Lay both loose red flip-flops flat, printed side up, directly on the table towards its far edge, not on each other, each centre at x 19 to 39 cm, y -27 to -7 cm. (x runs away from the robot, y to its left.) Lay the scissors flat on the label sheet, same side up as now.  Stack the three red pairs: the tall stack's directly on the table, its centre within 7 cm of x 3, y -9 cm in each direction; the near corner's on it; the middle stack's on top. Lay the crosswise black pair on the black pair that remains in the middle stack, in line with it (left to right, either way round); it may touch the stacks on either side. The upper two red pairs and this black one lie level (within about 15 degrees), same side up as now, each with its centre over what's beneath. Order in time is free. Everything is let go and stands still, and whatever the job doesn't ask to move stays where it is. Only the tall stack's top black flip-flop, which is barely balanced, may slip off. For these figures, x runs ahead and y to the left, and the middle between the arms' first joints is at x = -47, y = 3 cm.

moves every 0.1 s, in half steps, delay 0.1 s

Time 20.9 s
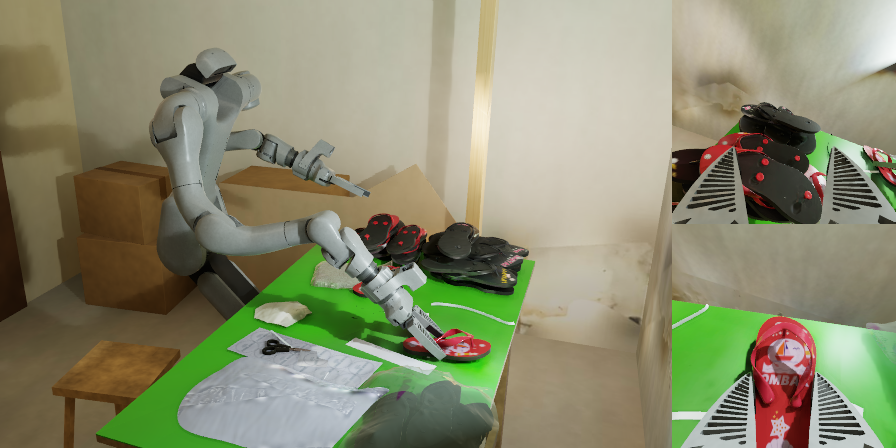C520 R564713608570571486483498402076e432653649 L525663754588536469481468407119e368623795

R500500500500500500524 L530502493513508500486
R500484500500500500522 L563498486526514497494e597602567
R500468500500500500505 L589498480536520493500e649630582
R501436497 L613490465545528490500
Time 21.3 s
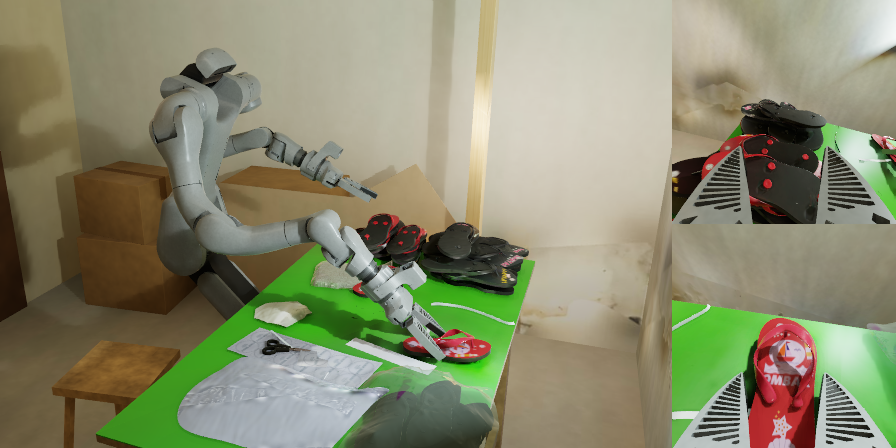C520 R564711609569571487483498401098e432652648 L535666753585541468472484405103e385636803

R502408495 L627494468550528492500
R497406510499496498500 L636490471554528491500
R490418525499492498500 L640486476553528489500
R476452558501484497500 L627488481552532492500
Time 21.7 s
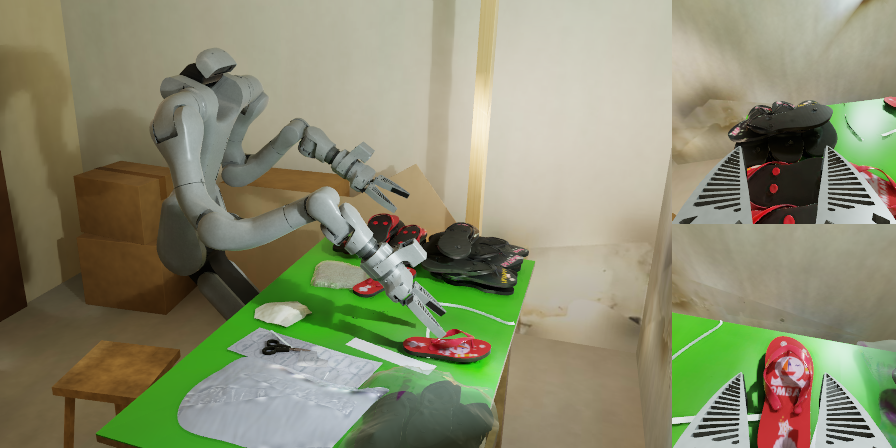C520 R563695611570571488486498401099e432652647 L559668746580550467453518413103e430649817

R467476584502478495500 L616492485554532495500e710404572
R451500605503472497500 L596494488552534498500
R445506618501470497500e424522479 L589488504552534498500
R445508618501468496500e423516477 L572488504548536502500
